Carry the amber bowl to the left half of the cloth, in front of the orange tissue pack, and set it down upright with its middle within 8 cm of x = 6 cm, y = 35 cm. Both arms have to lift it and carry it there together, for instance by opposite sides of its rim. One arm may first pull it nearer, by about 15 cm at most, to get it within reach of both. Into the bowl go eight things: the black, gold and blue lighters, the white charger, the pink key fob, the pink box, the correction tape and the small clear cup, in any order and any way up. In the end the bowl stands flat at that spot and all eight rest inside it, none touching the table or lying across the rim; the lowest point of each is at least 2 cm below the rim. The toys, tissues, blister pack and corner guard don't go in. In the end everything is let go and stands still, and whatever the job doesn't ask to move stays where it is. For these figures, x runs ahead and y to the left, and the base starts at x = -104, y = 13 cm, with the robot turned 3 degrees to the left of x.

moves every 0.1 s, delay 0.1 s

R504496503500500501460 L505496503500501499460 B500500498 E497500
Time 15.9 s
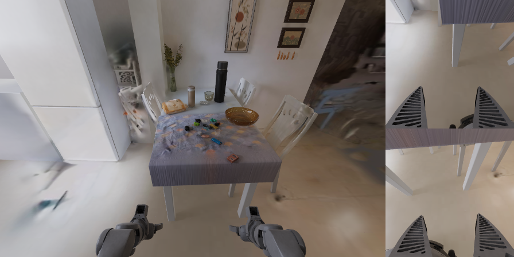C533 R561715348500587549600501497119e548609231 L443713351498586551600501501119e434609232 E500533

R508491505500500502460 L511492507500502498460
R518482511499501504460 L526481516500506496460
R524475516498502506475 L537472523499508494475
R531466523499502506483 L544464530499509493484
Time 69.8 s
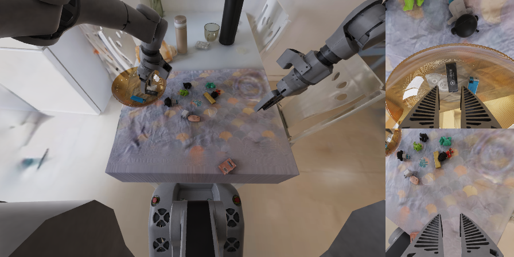C560 R569621347466594503586531541043e628535281 L441644397468594511466500406052e448513322 E500560

hold
hold
hold
L502492499
L505485496
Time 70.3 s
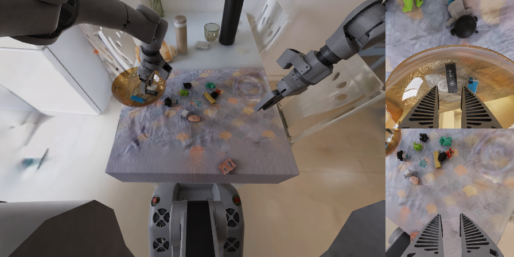C560 R569621347466594503586531541043e628535281 L442644397468594512466500406053e447511322 E500560

L516468489499498497500
L526455481498497495500
L543463474497496491500
L554479465496495487500
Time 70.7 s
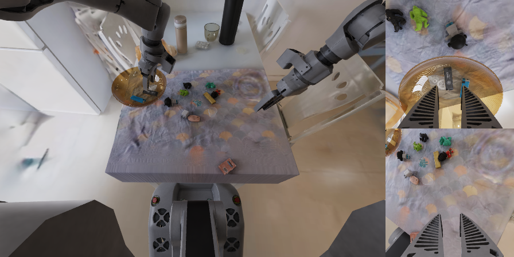C560 R569621347466594503586531541043e628535281 L450632391473596509468500405053e443502320 E500560

L558497459495495485500
L559506460495494485500
L559512458495494485500
L559514456496494485500
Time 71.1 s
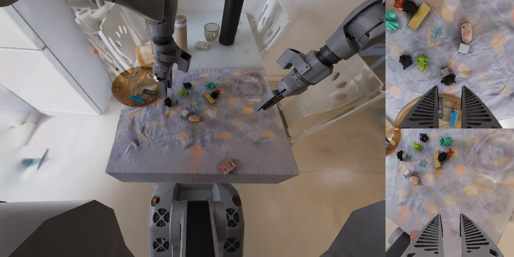C560 R569621347466594503586531541043e628535281 L472630378491600503475500403053e439497319 E500560

L555513458496494485500
L551513460496495486500
L535511471497496490500
L522508480497498494500
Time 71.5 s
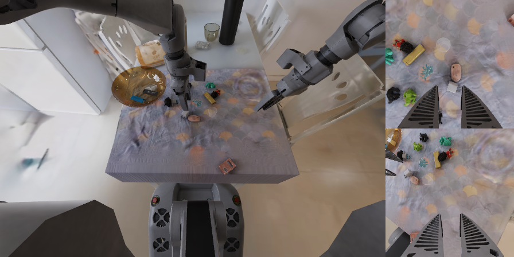C560 R569621347466594503586531541043e628535281 L495634363512599499483501402053e432502319 E500560

L510504490498499497500
L504501495
L502500498
L502500499
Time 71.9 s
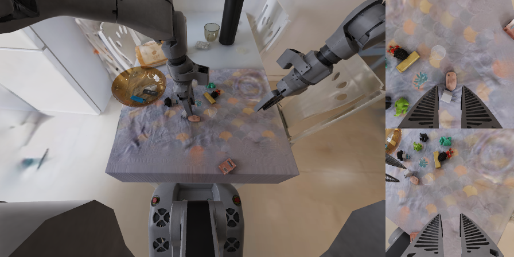C560 R569621347466594503586531541043e628535281 L501636358517598497484500401053e431505319 E500560

L502500499
L502500499
L502499499
L502499499
L502500499
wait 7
L501505499
L502510499501499500500
L504523497
L505532495
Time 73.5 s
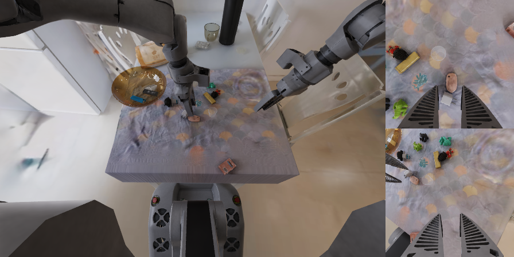C560 R569621347466594503586531541043e628535281 L502639358518598498485501401053e431507319 E500560

L505531496
L503527498
L501518499
L500512499
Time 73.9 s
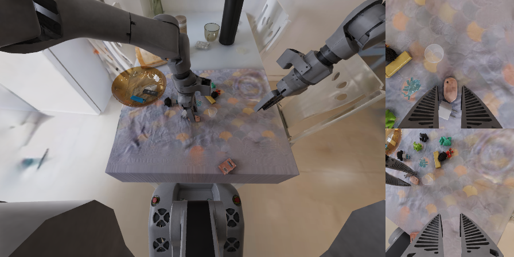C560 R569621347466594503586531541043e628535281 L504649357518598497486500401053e434513320 E500560

L499506501
L498503501
L498501501
L498501501
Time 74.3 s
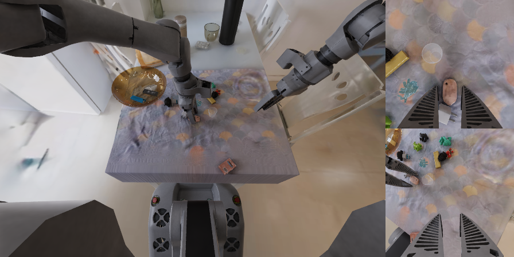C560 R569621347466594503586531541043e628535281 L504651357518598497486500401053e435515320 E500560

L498501501
L498502501
L498501501
hold
L498501501
L498501501
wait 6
L500500500500499500495
L500500500500499500495
L500500500499499500490
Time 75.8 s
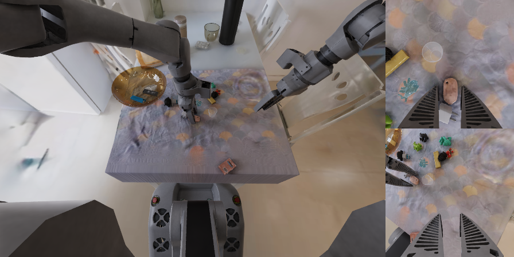C560 R569621347466594503586531541043e628535281 L504651357517598498486500401050e435515320 E500560

L501500499499500500490
L501499498499500500490
L501499498500500500490
L501500499500500500490
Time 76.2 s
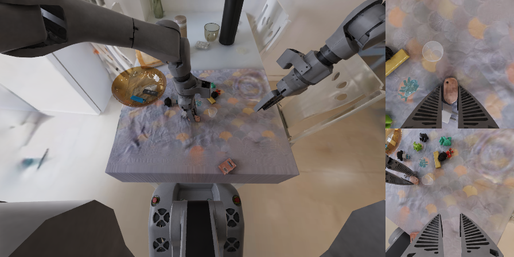C560 R569621347466594503586531541043e628535281 L504652357517598497486500401033e435515321 E500560

L501500500500500500490
L500499500500499500490
L500499500500499500495
L500499500500500500495
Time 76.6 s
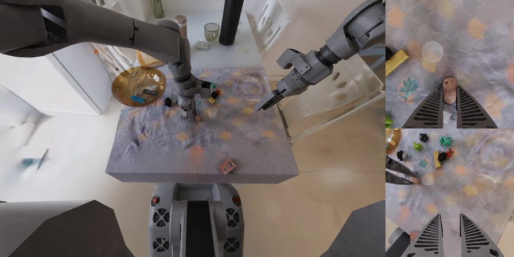C560 R569621347466594503586531541043e628535281 L504652357517599498486500401029e435515321 E500560

L501494499500500500495
L501488499499500500505
L500471500
L501457500
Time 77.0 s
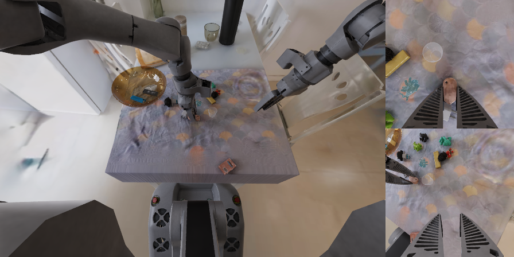C560 R569621347466594503586531541043e628535281 L504648357517599497485500401029e435512320 E500560

L500440502
L499431501
L483437511501494500500e476469487
L467448518501489500500e469478484
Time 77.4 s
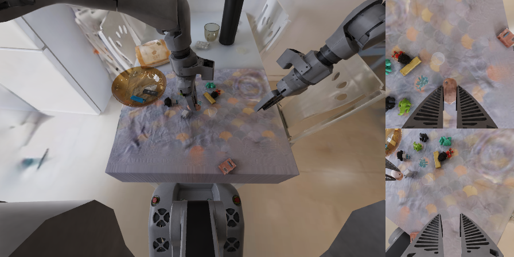C560 R569621347466594503586531541043e628535281 L504629356517599497485499401029e432501318 E500560

L447479525500484500500
L440501530500482500500
L435514530500480500500
L436516530500481500500
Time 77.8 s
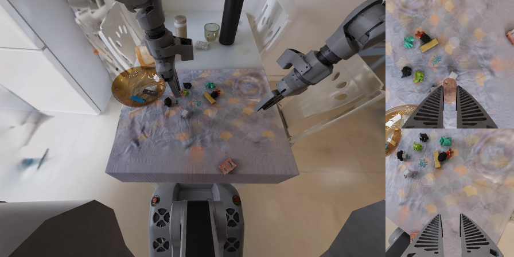C560 R569621347466594503586531541043e628535281 L483619367517599501507500400029e419497312 E500560

L436517529500481500500
L437516530500481500500e481518492
L436517530500481500500e484520494
L436519525499481499500
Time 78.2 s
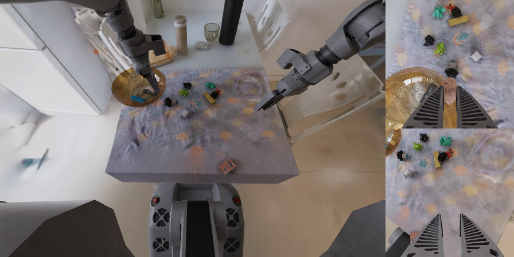C560 R569621347466594503586531541043e628535281 L458625380516599507532501405029e411502309 E500560

L437521525499481499500
L439522528499481500500
L448529524499484500500
L458534520500487500500
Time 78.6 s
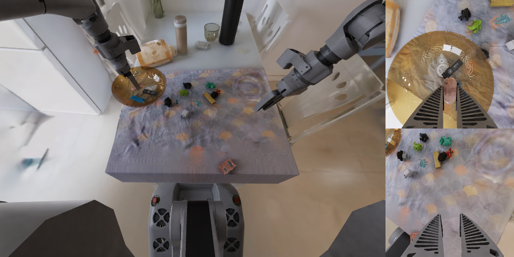C560 R569621347466594503586531541043e628535281 L433633391514599510556500417029e410510310 E500560

L472531512500491499500
L483525507499494499500
L493516504499497499500
L498510503
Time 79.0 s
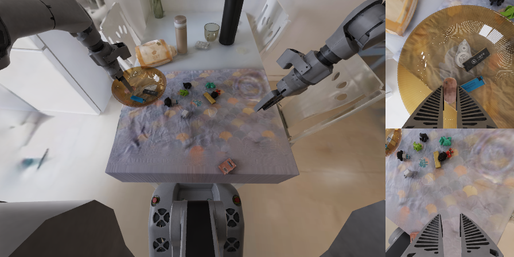C560 R569621347466594503586531541043e628535281 L421644396513599511565500424029e415517313 E500560

L501504502
L502501500
L502500500e497503498
hold
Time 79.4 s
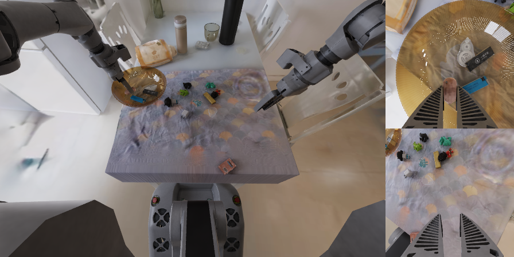C560 R569621347466594503586531541043e628535281 L420645397513599512565500424029e417519314 E500560

L501503496
L501501498
hold
hold
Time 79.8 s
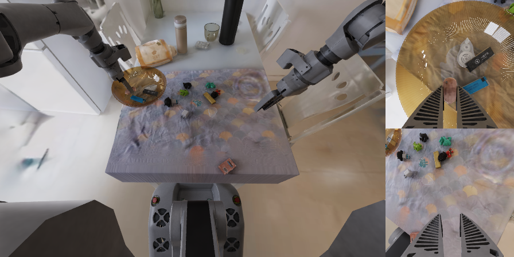C560 R569621347466594503586531541043e628535281 L420646396513599511565500424029e417520314 E500560

L501500499500499500540
L501500499500499500540
L500500500500499500540
L500499501500499499538
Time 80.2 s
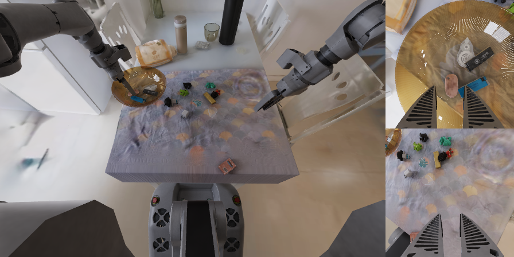C560 R569621347466594503586531541043e628535281 L420646396512599511566500425068e416520314 E500560

L501499501500500499528
L503500500500500499512
L502500500
hold
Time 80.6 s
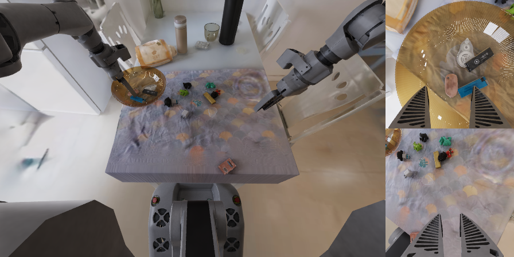C560 R569621347466594503586531541043e628535281 L420646396513599511566500425100e416520314 E500560

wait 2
L505494500
L508489499
L517473499
L524461499
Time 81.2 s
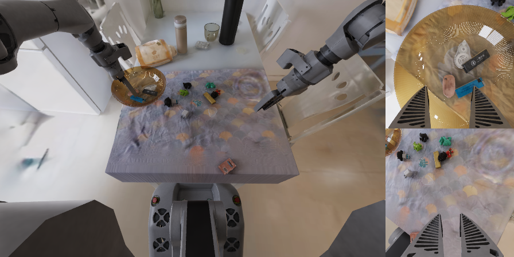C560 R569621347466594503586531541043e628535281 L422643395513599511566500425100e415518313 E500560

L539457499502501499500
L550459497503502498500
L559474494502502497500
L563487494502502497500
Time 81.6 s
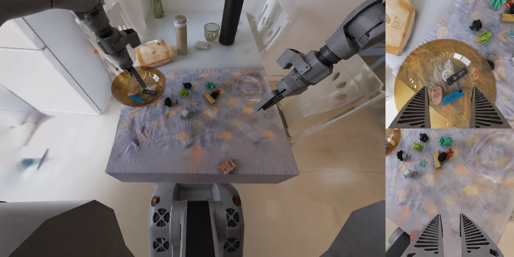C560 R569621347466594503586531541043e628535281 L439628395515598513565500424100e412510311 E500560

L567498491502503498500
L569503489501503498500
L569505488501503497500
L570505488501504497500
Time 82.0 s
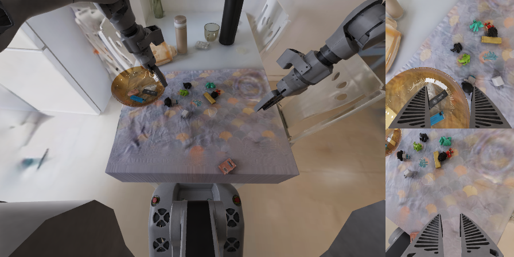C560 R569621347466594503586531541043e628535281 L465625393519597517563501422100e415512313 E500560

L569509487501504497500
L570511488501503497500
L569517487500503498500
L568520487500503498500
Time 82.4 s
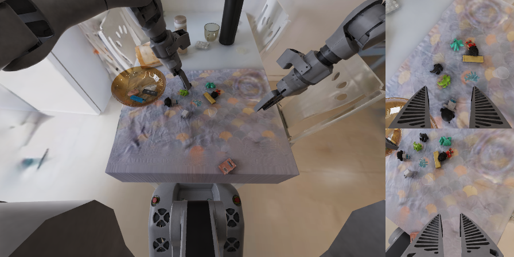C560 R569621347466594503586531541043e628535281 L492627391524595519560501420100e424520317 E500560

L563520488501503497500
L557520489500503497500
L541515492e527501505
L528509496e519494504
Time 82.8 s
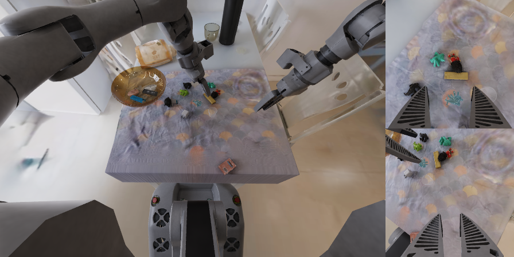C560 R569621347466594503586531541043e628535281 L514635387527594518558499418100e436526320 E500560

L513499503
L506498501
hold
hold
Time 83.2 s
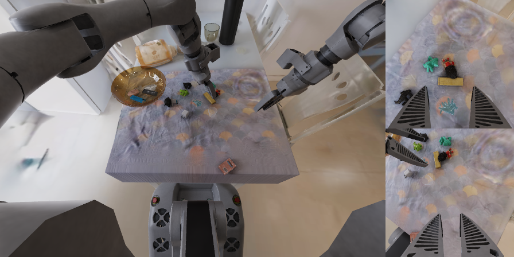C560 R569621347466594503586531541043e628535281 L519636387528594519557499418100e441526321 E500560

L503505500
L504511501501500500500
L508523503
L510533506
L512531504e523506500
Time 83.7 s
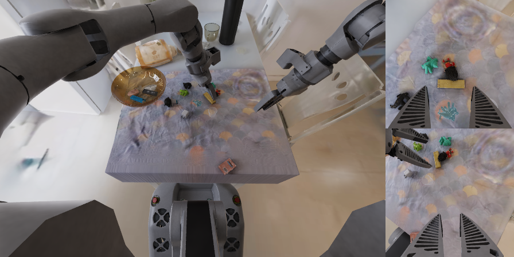C560 R569621347466594503586531541043e628535281 L521642388528594520558500418100e444528321 E500560

L511525503
L508514503
L505508502
L502505500
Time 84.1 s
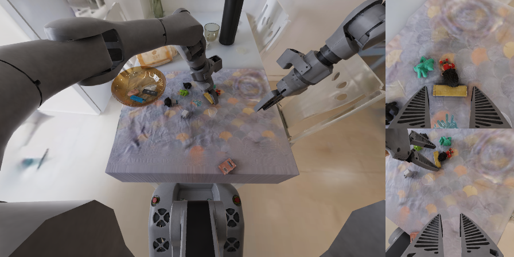C560 R569621347466594503586531541043e628535281 L524650390528594520558500418100e451530321 E500560

L501503500
hold
hold
hold
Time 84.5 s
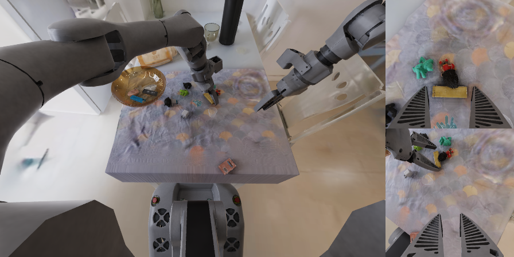C560 R569621347466594503586531541043e628535281 L525651390528594520558500418100e452530321 E500560

L499501500500501500495
L500501500500501500495
L499500500500500500490
L499499501500500500490
L499499501500500500490
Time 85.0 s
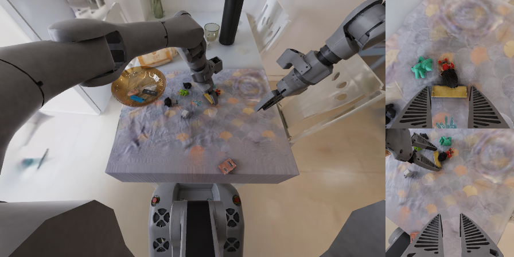C560 R569621347466594503586531541043e628535281 L525652389528594519557500418088e452530321 E500560

L500499501500500500490
L499499501501500500490
L500499501501500500490
L499500501500500500490
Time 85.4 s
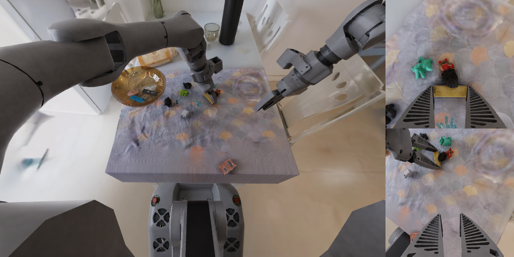C560 R569621347466594503586531541043e628535281 L525652390528594520557500418076e452530321 E500560

L500499500500500500495
L500499500500500500495
L497494498500500500495
L493490495500499500505
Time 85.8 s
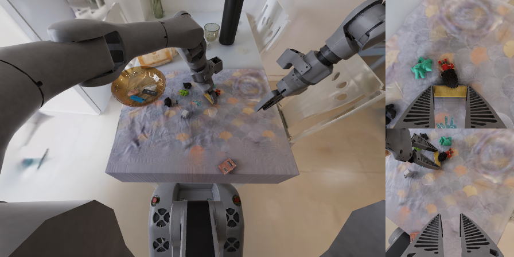C560 R569621347466594503586531541043e628535281 L525651389528594520556500417076e451530321 E500560

L481475491
L470463487
L453455491
L444451496
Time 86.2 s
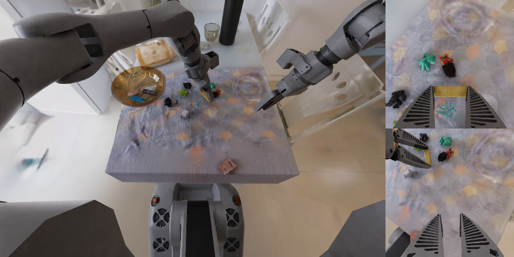C560 R569621347466594503586531541043e628535281 L517641385529594519557500418076e438527320 E500560

L436454501e447463486
L433459502e451460482
L428470507
L425483507
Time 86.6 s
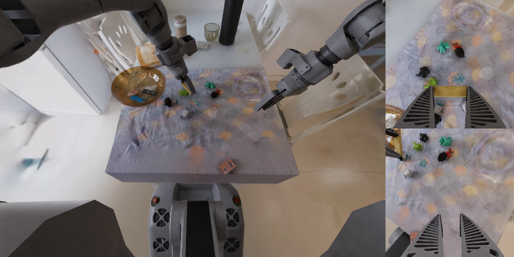C560 R569621347466594503586531541043e628535281 L493625383528594519556499417076e418516314 E500560

L424497503
L424503503
L426510503
L428514503
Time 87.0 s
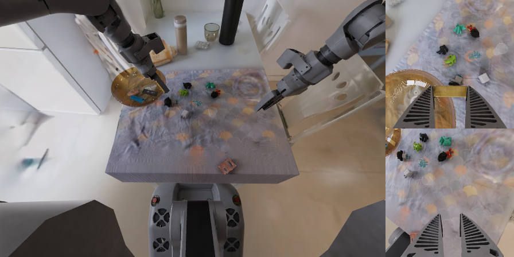C560 R569621347466594503586531541043e628535281 L467625384528594519556500417076e404511305 E500560

L438526502
L447537502
L465537499
L477530498e498519498
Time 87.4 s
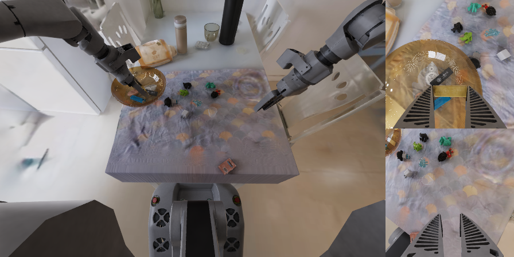C560 R569621347466594503586531541043e628535281 L441637385528594520557501418076e396514298 E500560

L488519499e499514499
L493515496
L497506498
L499502499
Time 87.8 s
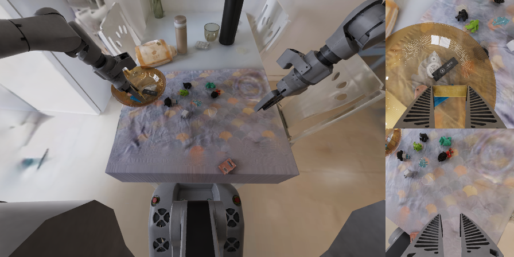C560 R569621347466594503586531541043e628535281 L437644384528594520557500418076e396518297 E500560

hold
hold
L499500500500501500514
L499500500500501500514
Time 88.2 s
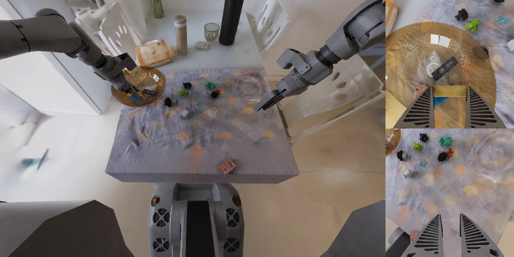C560 R569621347466594503586531541043e628535281 L437644384528594520557500418077e396518297 E500560

L499500500500500500510
hold
hold
hold
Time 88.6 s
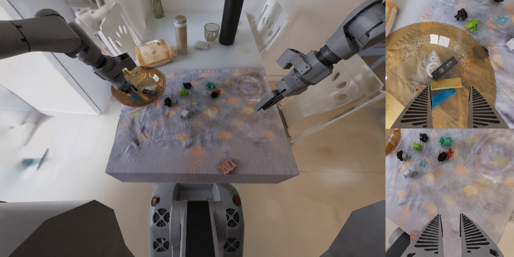C560 R569621347466594503586531541043e628535281 L436644384528594520557500418088e396518297 E500560

hold
L499492500
L499484500
L506467494
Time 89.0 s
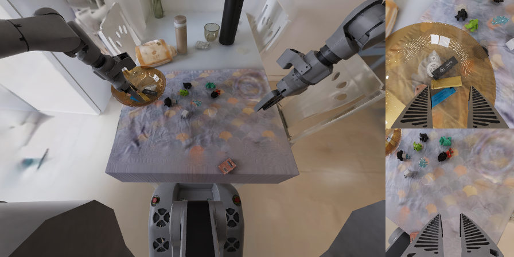C560 R569621347466594503586531541043e628535281 L436643384528594520557500418088e395517297 E500560

L512453488
L531461474499499501500
L544477462
L552494452498500502500
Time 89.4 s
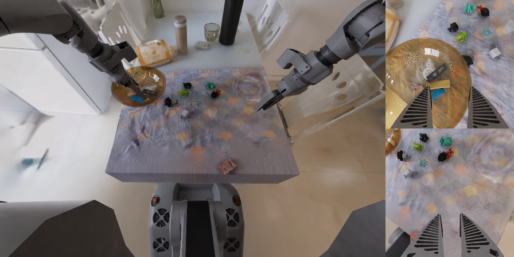C560 R569621347466594503586531541043e628535281 L445629376527594519558500418088e392512292 E500560

L551503450498500503500
L551507449498500503500
L550507451498500503500
L548508453497501503500
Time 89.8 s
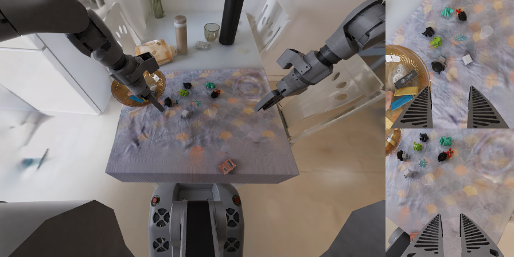C560 R569621347466594503586531541043e628535281 L465629358524595518560500420088e393514293 E500560

L548507456498501502500
L552505456499501502500
L555505453499501502500
L557503453499501501500
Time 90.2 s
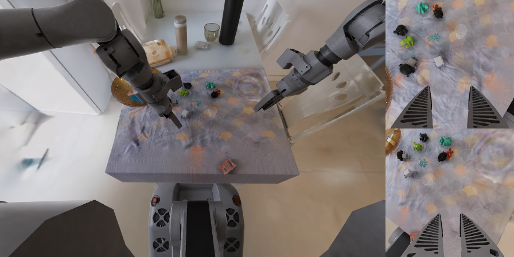C560 R569621347466594503586531541043e628535281 L484632339520597515560500420088e400518301 E500560

L558502455499500501500
L558502454499500501500e550495534
L559502452499501501500e566473537
L560498457500501501500
